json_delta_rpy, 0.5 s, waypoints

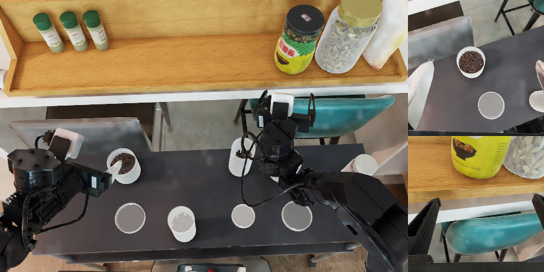R 440 -165 112, 96 -25 -9, -22 -95 21, 100. L 274 250 137, 78 -23 -58, -28 -96 0, 100. Camera 6 15 776, 45 1 -89, 2 -100 -1

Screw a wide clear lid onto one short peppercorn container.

{"right": {"position": {"x": -89.7, "y": -21.4, "z": -90.0}, "rotation": {"roll": -10.5, "pitch": 33.0, "yaw": 11.5}, "grip": 1.00}, "left": {"position": {"x": 0.9, "y": 0.1, "z": -0.7}, "rotation": {"roll": -0.4, "pitch": 0.0, "yaw": -0.3}, "grip": 1.00}}
